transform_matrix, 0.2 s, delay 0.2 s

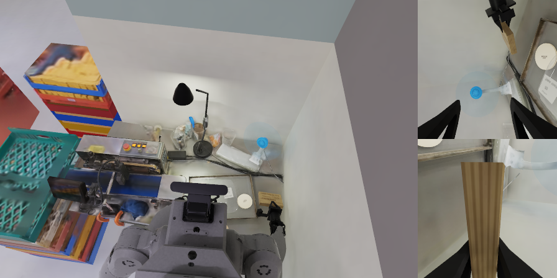R 381 -417 121, 89 -4 -44, 44 -7 89, 25. L 334 -64 282, 31 -92 -22, -6 21 -98, 59. Camera -139 -41 1556, 57 3 -82, 6 -100 1
right matrix: 0.069 0.441 0.895 0.381 0.997 -0.070 -0.043 -0.417 0.044 0.895 -0.444 0.121; gripper: 0.025
left matrix: -0.947 -0.064 0.314 0.334 -0.320 0.211 -0.924 -0.064 -0.007 -0.975 -0.221 0.282; gripper: 0.059

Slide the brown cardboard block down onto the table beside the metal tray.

right matrix: 0.106 0.565 0.818 0.391 0.994 -0.066 -0.083 -0.437 0.007 0.822 -0.569 0.080; gripper: 0.000
left matrix: -0.948 -0.069 0.310 0.332 -0.317 0.213 -0.924 -0.063 -0.002 -0.975 -0.224 0.282; gripper: 0.060
